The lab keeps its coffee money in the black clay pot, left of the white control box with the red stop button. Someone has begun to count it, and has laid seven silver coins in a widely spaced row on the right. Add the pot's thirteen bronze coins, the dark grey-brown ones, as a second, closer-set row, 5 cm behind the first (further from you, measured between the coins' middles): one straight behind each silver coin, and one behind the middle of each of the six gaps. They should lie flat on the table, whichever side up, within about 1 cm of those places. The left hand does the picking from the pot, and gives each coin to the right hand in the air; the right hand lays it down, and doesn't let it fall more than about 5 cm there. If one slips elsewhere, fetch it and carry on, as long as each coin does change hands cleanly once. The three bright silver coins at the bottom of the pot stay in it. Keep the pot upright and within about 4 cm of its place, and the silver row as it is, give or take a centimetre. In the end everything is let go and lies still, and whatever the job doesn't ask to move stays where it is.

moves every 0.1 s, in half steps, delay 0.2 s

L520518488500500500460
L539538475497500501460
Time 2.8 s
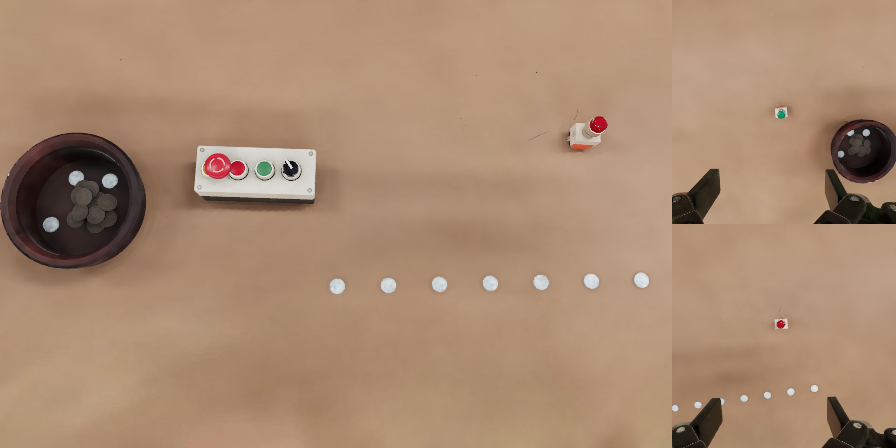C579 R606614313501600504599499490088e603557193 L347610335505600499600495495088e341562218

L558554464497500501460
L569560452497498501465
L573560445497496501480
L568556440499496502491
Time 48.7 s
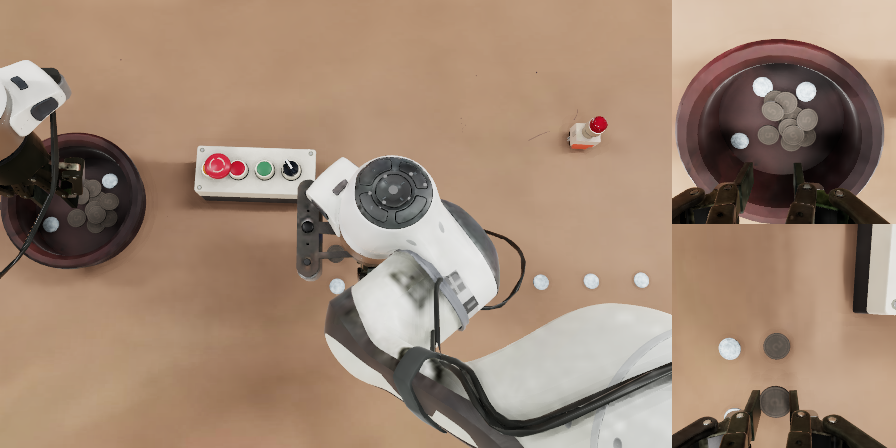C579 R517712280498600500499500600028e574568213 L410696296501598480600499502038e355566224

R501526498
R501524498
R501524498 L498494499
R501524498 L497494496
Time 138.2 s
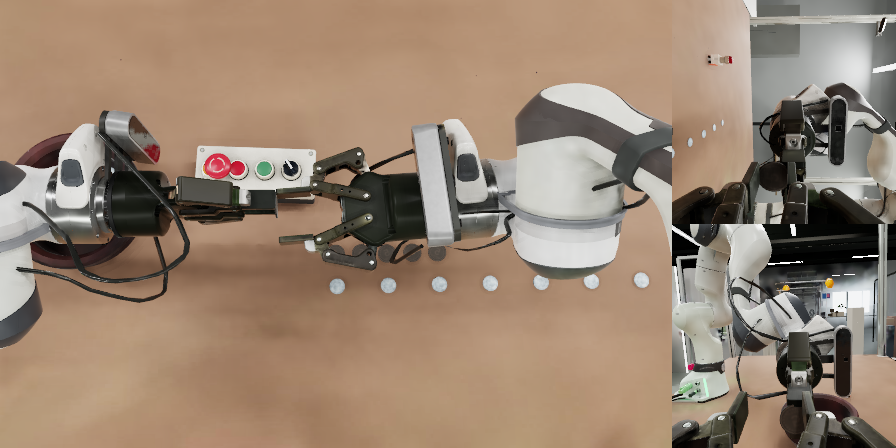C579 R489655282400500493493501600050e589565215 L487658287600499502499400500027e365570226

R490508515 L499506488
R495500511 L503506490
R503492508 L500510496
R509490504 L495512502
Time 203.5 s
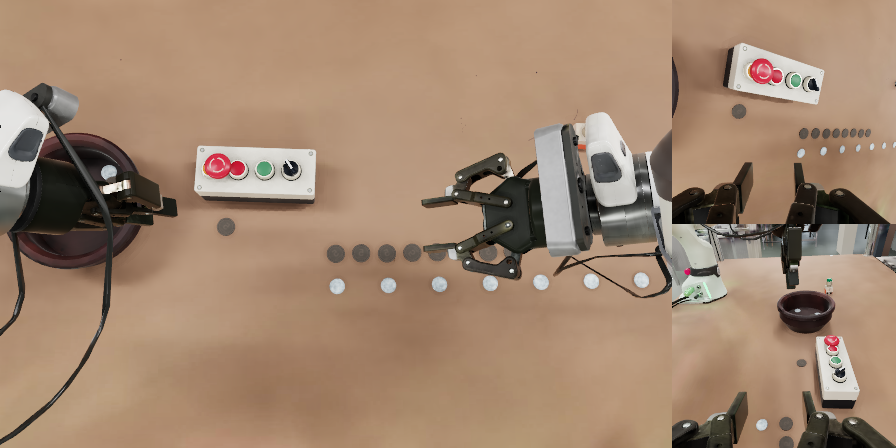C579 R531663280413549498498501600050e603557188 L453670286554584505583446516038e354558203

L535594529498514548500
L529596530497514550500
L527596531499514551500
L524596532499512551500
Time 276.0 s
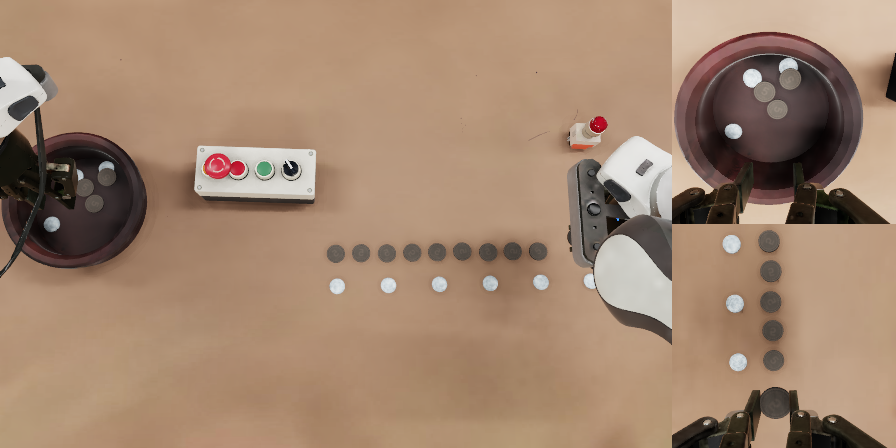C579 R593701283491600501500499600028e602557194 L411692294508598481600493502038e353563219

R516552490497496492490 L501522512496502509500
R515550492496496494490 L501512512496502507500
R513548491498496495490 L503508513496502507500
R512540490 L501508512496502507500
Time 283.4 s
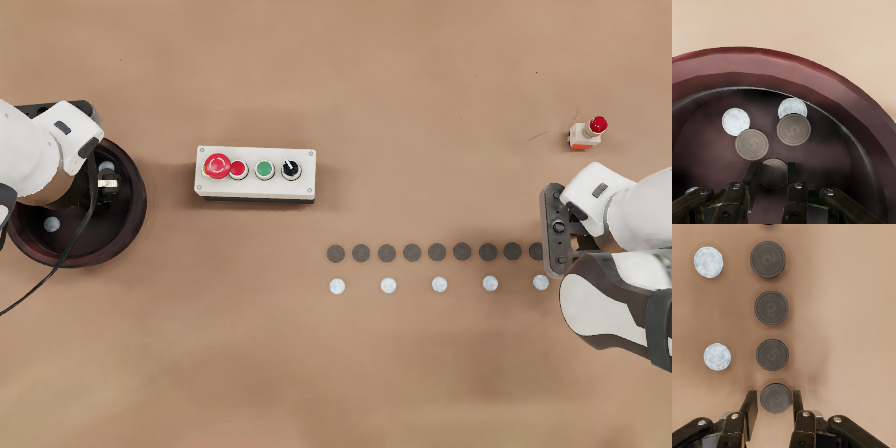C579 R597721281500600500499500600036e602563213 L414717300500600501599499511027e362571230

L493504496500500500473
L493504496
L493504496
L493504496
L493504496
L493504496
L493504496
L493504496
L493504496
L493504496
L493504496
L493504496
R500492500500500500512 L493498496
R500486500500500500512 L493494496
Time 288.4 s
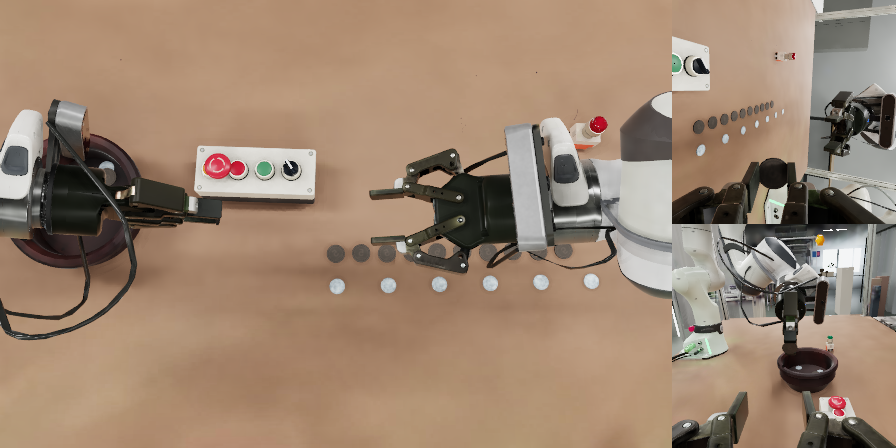C579 R513657282402518498498501600050e598559202 L472664285595530498530405503027e357562216

R419516528503506521500 L572456514509494460490
R424514527503506517500 L566454515509494460490
R436514524504506513500 L555456514510492467490
R448516523503508508500 L538458517510492476490
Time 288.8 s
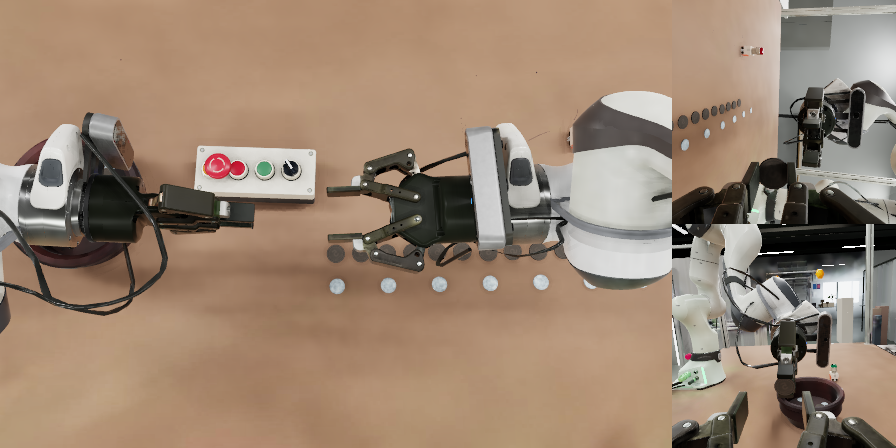C579 R500656283400502497497502600050e593562210 L483662284599511497511401504027e361567225

R457516523502508505500 L524458519509492482490
R464518522504508502500 L513454518509492487490
R471518521504508502500 L510452516511492487490
R479520523503508499500 L506452514510492489490
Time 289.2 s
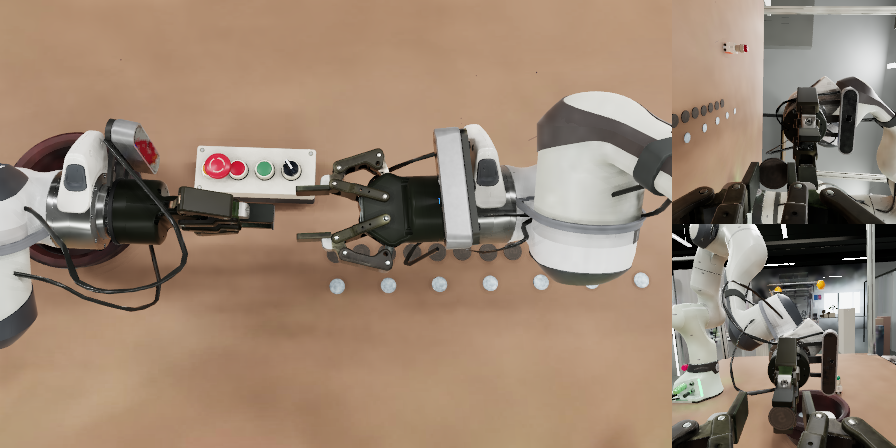C579 R493656283400499497497502600050e590564214 L486663284600505497505400504027e363570229

R480522521503508499500 L506454514510492489490
R479524523504508497500 L504460511509492491490
R476524521504510497500 L499470506505494494490
R473526522504510497500 L495480502
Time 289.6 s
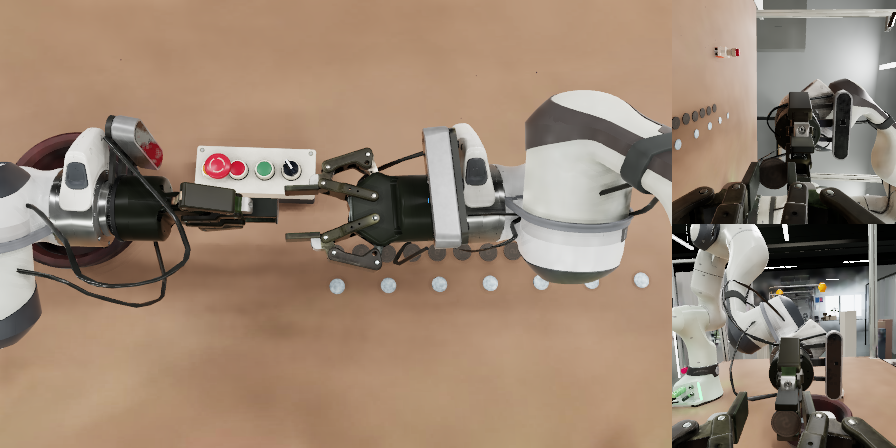C579 R491655283400498496496501600050e589564214 L488660285600501499501400502027e363570229

R478526522502510496500 L491490500
R485528521502508496500 L489498499
R490530520502508496500 L490500497
R493530519502508496500 L493502496
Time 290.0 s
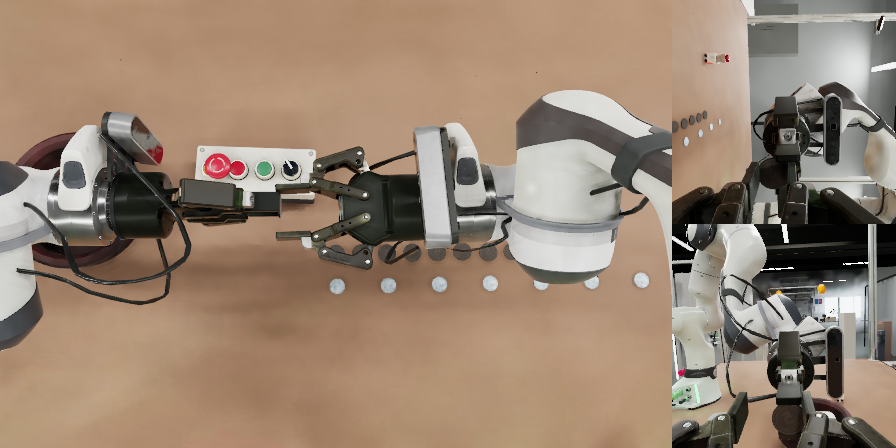C579 R488654283400497496496501600050e589565215 L488657286600499501499400500027e362570228

R495530520502508496500 L496502496
R495528520502508496500 L497500496
R494524517502508496500
R496514513
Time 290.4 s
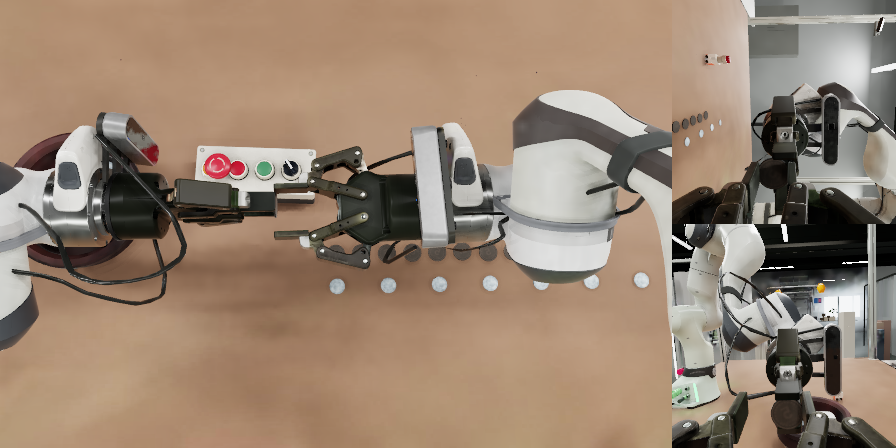C579 R488656284400498498498501600050e588565215 L487657286600499501499400500027e362569228

R500506509
R504498506
R504496504
R505494503
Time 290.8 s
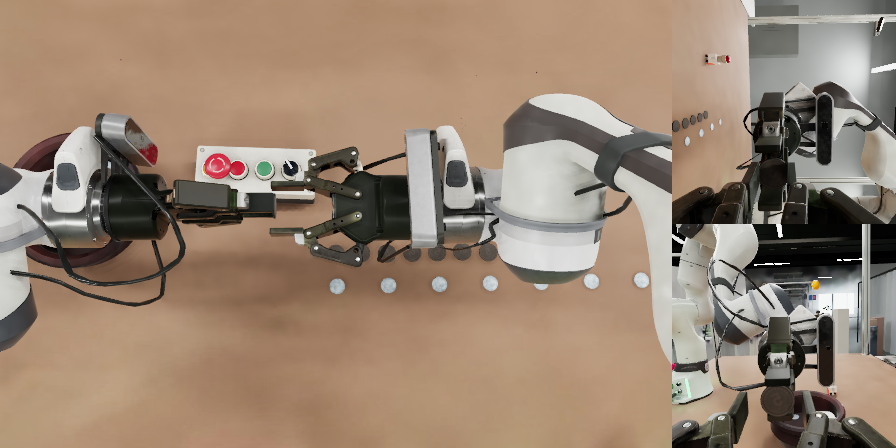C579 R486659285400499500500500600050e587566217 L487657286600499501499400500027e362569228

R504496500
R504496497
R502498496
R500498496
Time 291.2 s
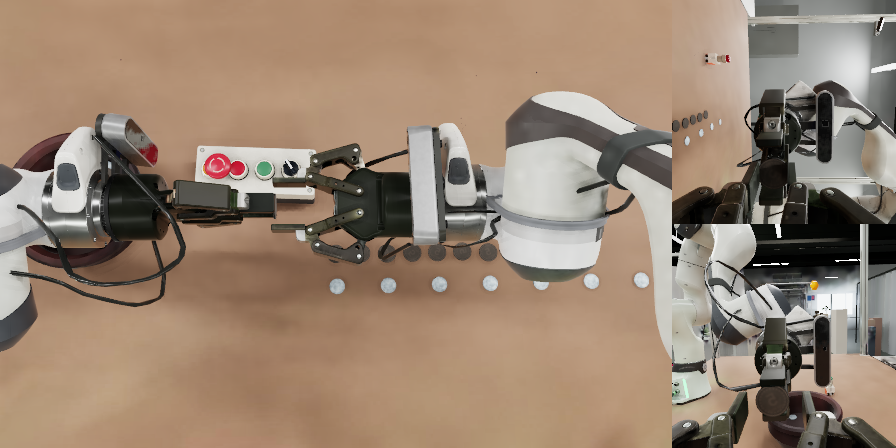C579 R487658286400499500500500600050e588566217 L487657286600499501499400500027e362569228

R500498496
R502498496
R502498496
R504498497
R504498497
R504498497
R502498496500500500460
R502496496500500500460
R502496496500500500460
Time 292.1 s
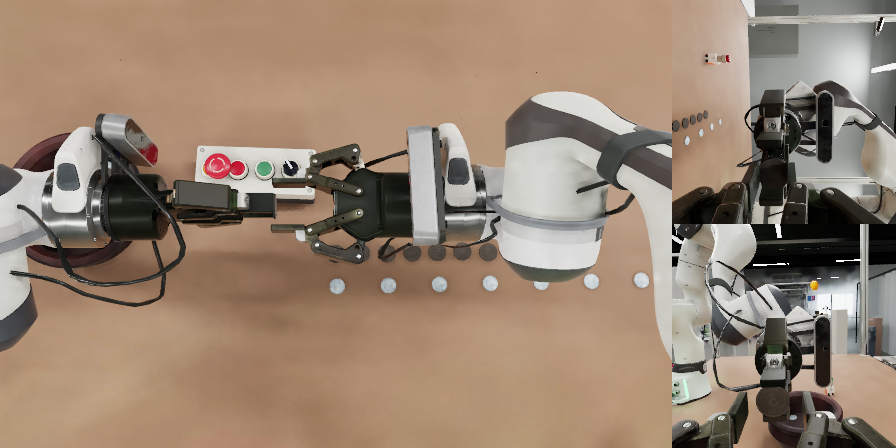C579 R487658286400499500500500600048e588566217 L487657286600499501499400500027e362569228

R502496496500500500468
R501496498500500500472 L504502497
R501496498500500500472 L504502497
R501496498500500500472 L504502497
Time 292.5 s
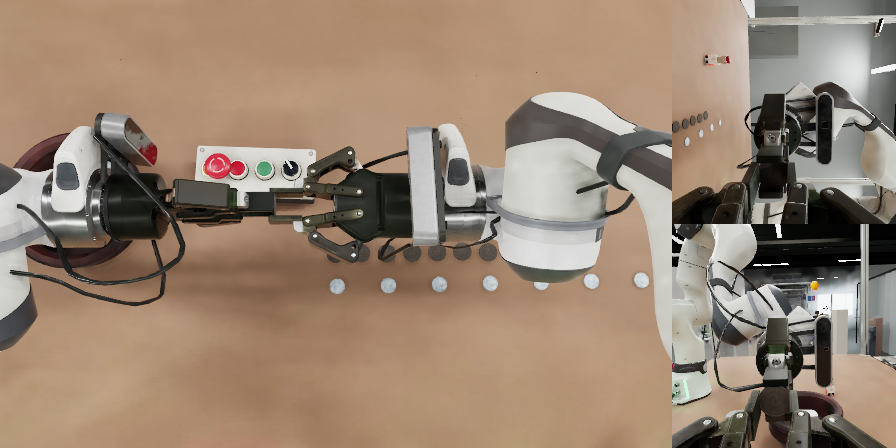C579 R487658286400499500500500600028e588566217 L487657286600499502499400500027e362569228

R501496498 L504502497
hold
hold
L500502500502502501514
L500502500501502503511
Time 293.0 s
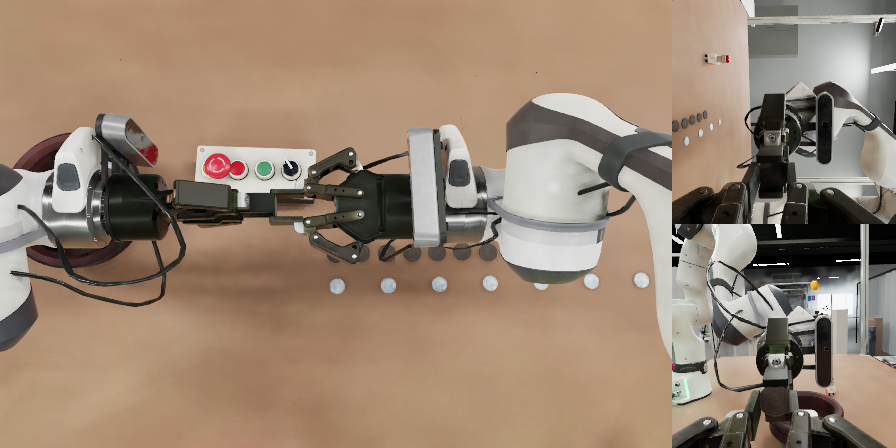C579 R487658285400499500500500600028e588566216 L487657286600499501499400500027e362569228

R529500501501500494490 L472504502500502509511
R558504500500500487490 L445506502499502515507
R577508498500498482490 L427508503498502521500
R596514492497498474490 L410506506496504530500
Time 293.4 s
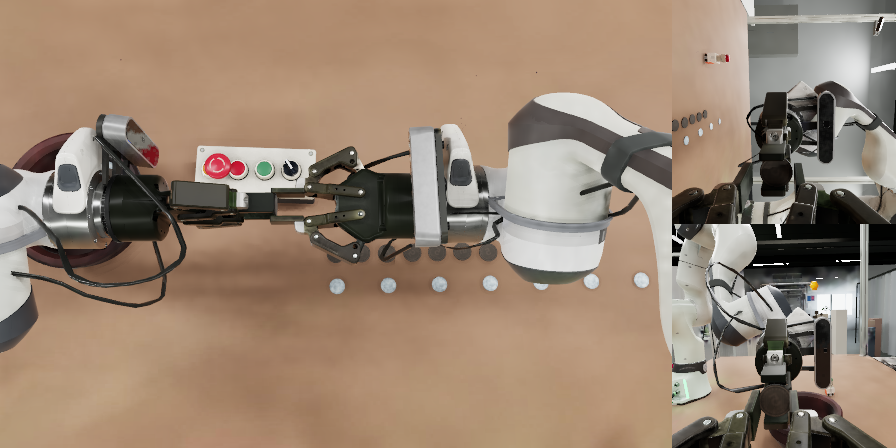C579 R488658286400500501501499600028e588565215 L487657285600500501500400500038e361569227

R602516489496498467490 L401502506495504538500
R595518485496498464490 L405500506495502538500
R595518485496498464490 L410500506495502538500
R596520483496498464490 L411504504495502538500
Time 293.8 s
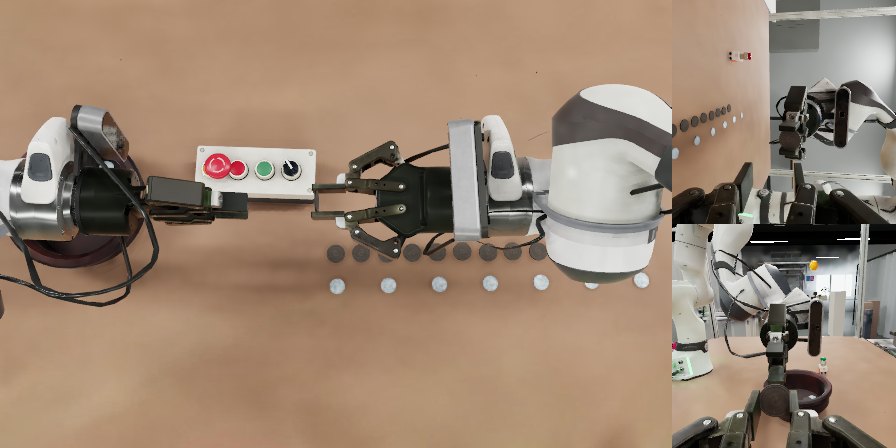C579 R502660287401514501501498600028e593562209 L477659286599514498514401501038e358565221

R600524483494498463490 L410510506495502540500
R574520486496498473490 L429510507496500530500
R574520486495498475490 L428510509496500530500
R579526486494498472490 L427516508495500531500
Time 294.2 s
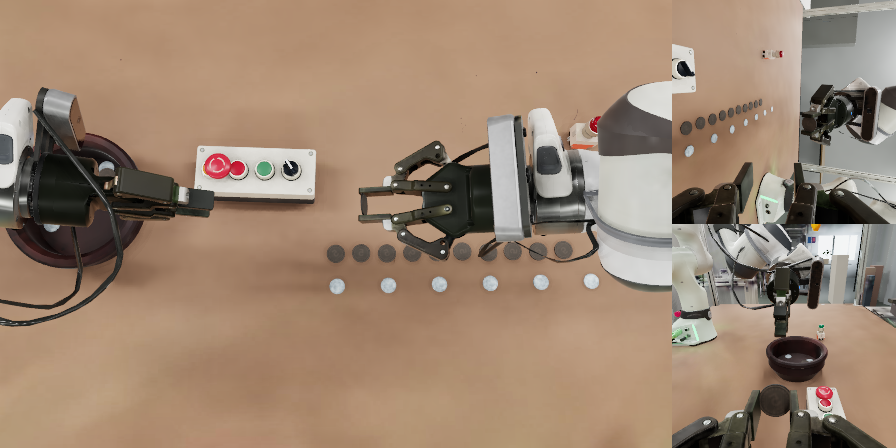C579 R514661286404529501501498600028e597559201 L468660287596529496529404502038e355562215

R591532488494498468490 L419518511494500535500
R572524489495498475490 L431512512495500527500
R575522488495500475490 L429510512496500530500
R581526487496498473490 L427514512497500532500
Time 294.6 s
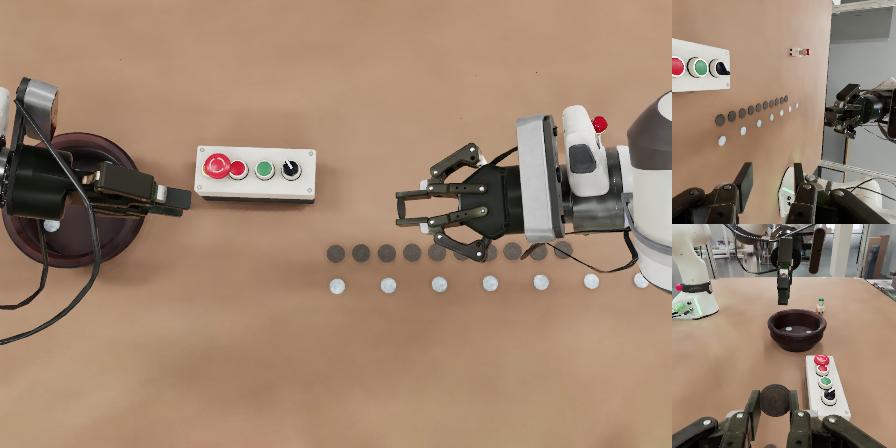C579 R527665286410543501500498600028e600558195 L459662287590543493543410503038e353560211

R592532486496498469490 L419518513495500536500
R573522488496500478490 L433512513497498528500
R575524488496500478490 L430512514497498528500
R581528487495500475490 L428518515497498532500
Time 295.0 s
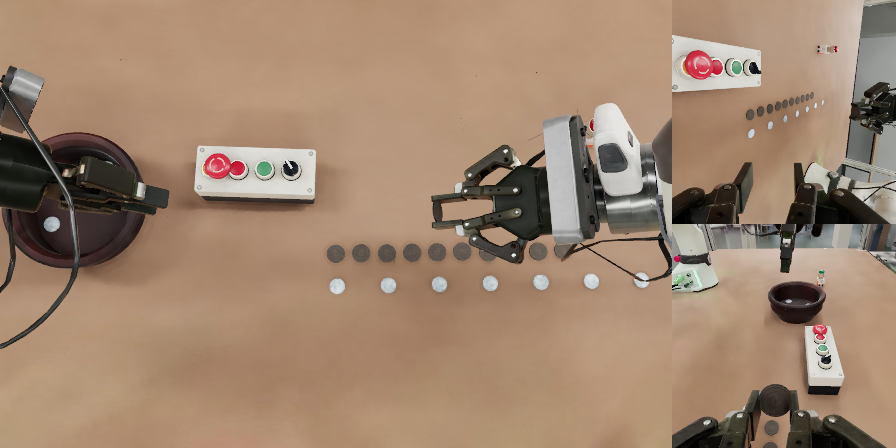C579 R538668286416554501500498600028e602557191 L452664288583555490556417503038e351559208

R592536486493498470490 L420522516497498537500
R571526488494500477490 L434514516497498528500
R572528489495500475490 L436514517497498528500
R578532488496500473490 L433518518498498530500
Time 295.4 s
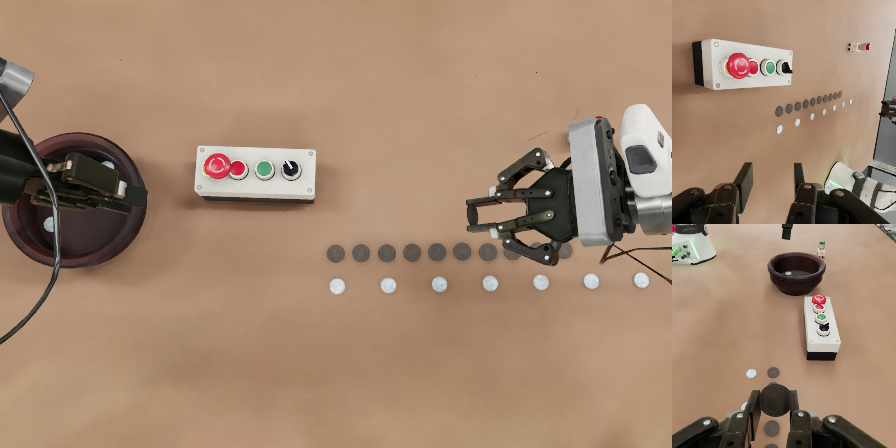C579 R550671285423564501500498600028e603557189 L444667289574566488567426504038e350559207

R590538485496498469490 L428522520496498534500
R572530487496500478490 L443514520497498528500
R573532488496500476490 L445514524499498529500
R579536486496500473490 L443518525498498530500
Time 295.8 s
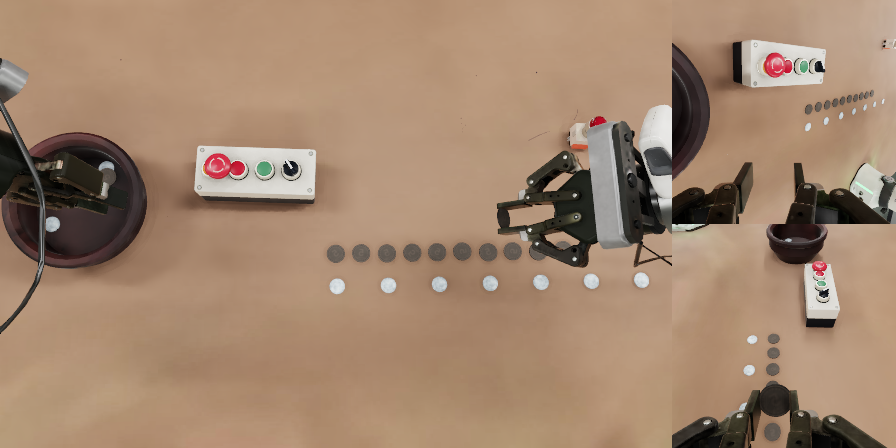C579 R561676285432573501500498600028e604557187 L436671289564576486577436504038e350558207

R589544487494500468490 L437522527496500534500
R569534488495500475490 L449516526498498526500
R571536488495500475490 L451520527496498525500
R576542487494500472490 L450528524495500529500
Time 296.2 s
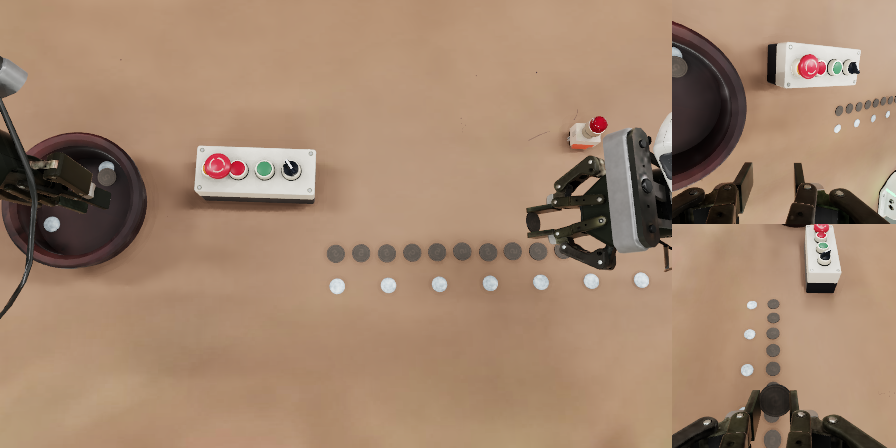C579 R572680284442582502500498600028e604557186 L430674291552584486585448503038e350558207

R588550486495500466490 L445536526494500535500
R567540487495500475490 L458528526494500526500
R564546488496500473490 L460532527493500528500
R569554488496498469490 L458538526494502530500
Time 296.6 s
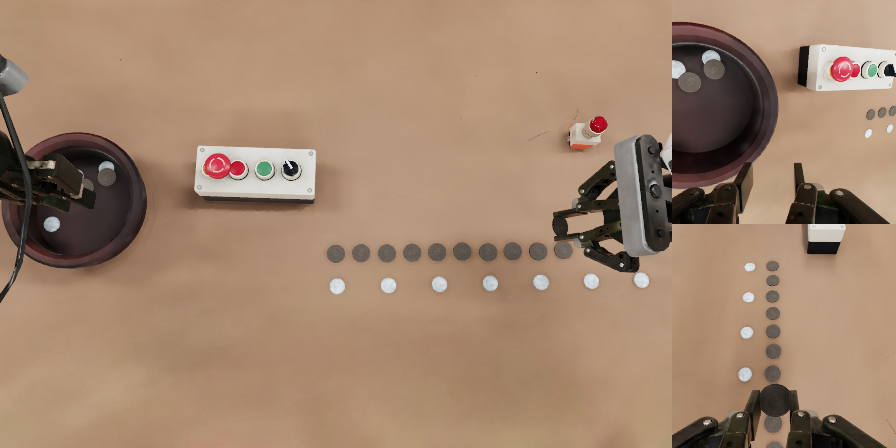C579 R583685284454589502500498600028e605557186 L423678291540590485592460502038e350559208

R577562489494498463490 L453542526494502535500
R577572489493500461490 L455548527492502538500
R576582491494500459490 L458552526493500541500
R566582493492500462490 L465550525492500538500
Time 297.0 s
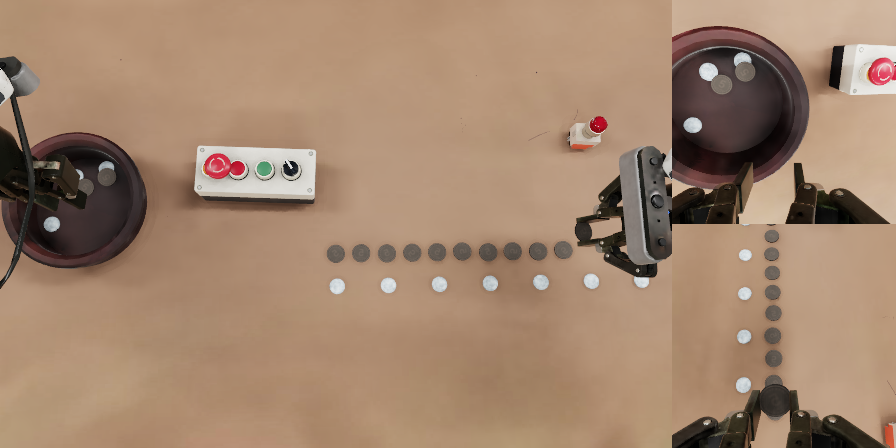C579 R592690283466594503500497600028e605557186 L418683292528595483596472501038e351560212

R559590494492498462490 L468560524494500535500
R551590497491498464490 L468566524494500530500
R544588497493498465490 L468568524495500527500
R530570499492500476490 L475550523496500521500
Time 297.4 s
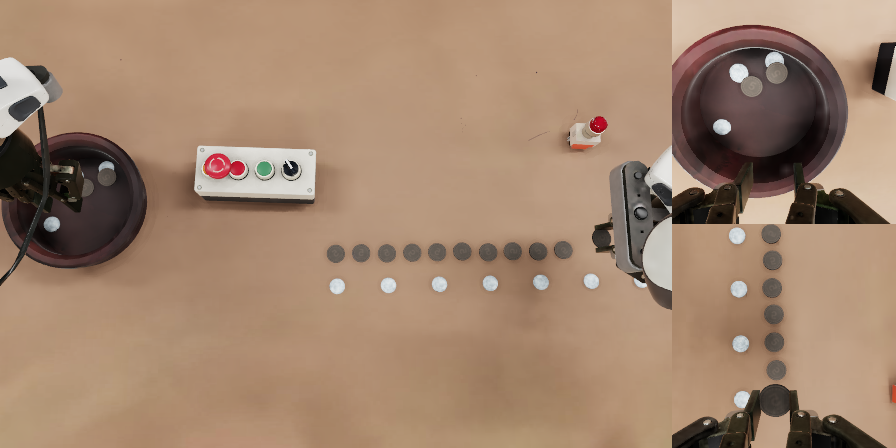C579 R601698282485599503500497600028e604557190 L414690293511597480599489500038e354563218

R521564497492500485490 L482528522497498514500
R519558498494500490490 L487510521499498511500
R518554500493498492490 L487500521500498509500
R516554499493498492490 L487496518501498507500
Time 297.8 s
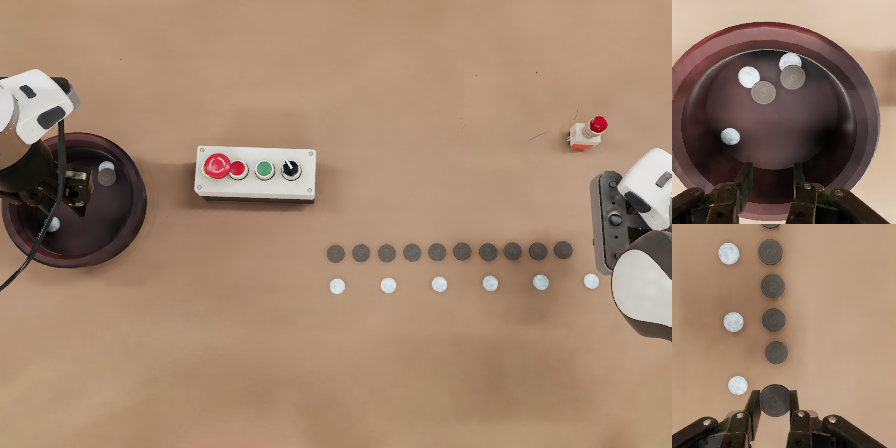C579 R605706282496600503500497600028e603558198 L412698293504597477600496499038e356566224

R513546497492498494490 L487498518501498507500
R510544498494500495490 L488500514501498507500
R509542500493500496490 L493502510
R509542500495498497490 L500504504
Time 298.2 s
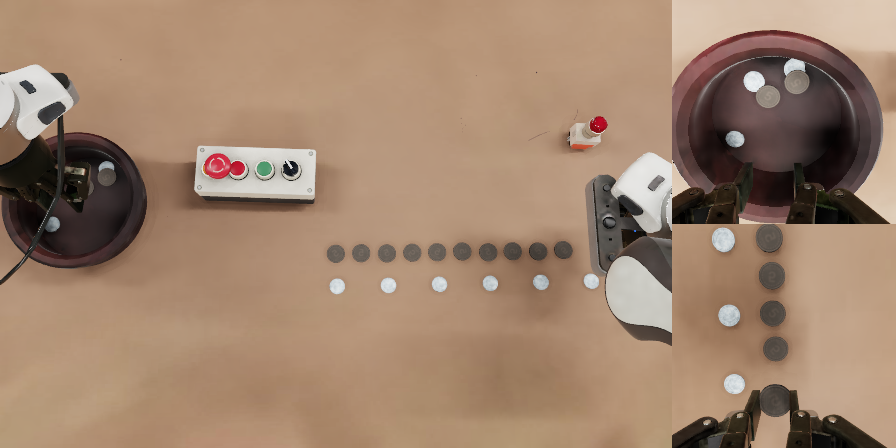C579 R606710282498600502500498600028e604559201 L411697295502598478600498500038e356566224

R509540500495498497490 L502506501
R509540500495498497490 L503504499
R508540497493498496490
R508536497493498496490
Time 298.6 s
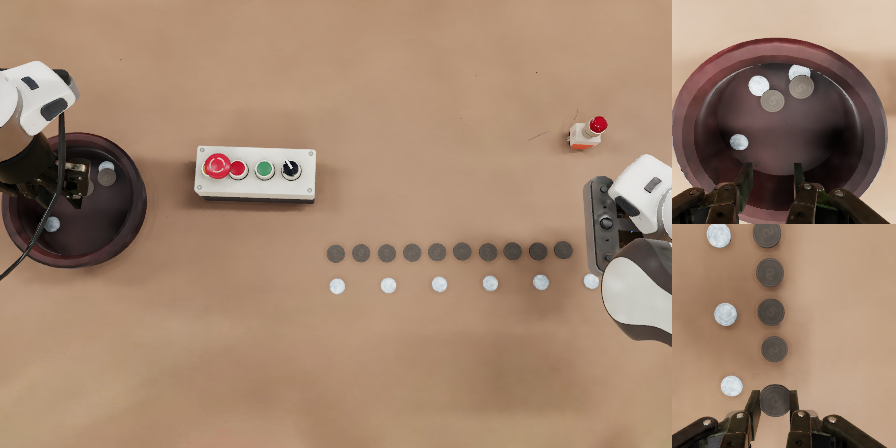C579 R607712282498600503500497600028e604559203 L410698296500597478600500500038e357567225

R508534497493498496490
R507530499495498497490
R507528499495498497490
R507526499495498497490
